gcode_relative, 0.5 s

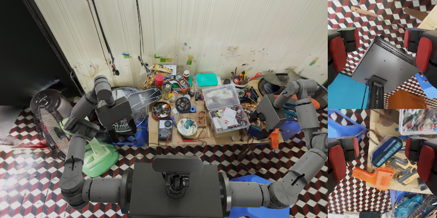R 461 -554 132, 1 -1 -100, 98 20 1, 106. L 377 304 173, -16 -10 -98, 51 -86 0, 106. Camera -133 34 1333, 52 2 -85, 3 -100 -1

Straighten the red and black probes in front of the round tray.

T1 G91 G1 X-8.1 Y11.1 Z-0.5 A-0.2 B0.0 C-1.8 S106.0
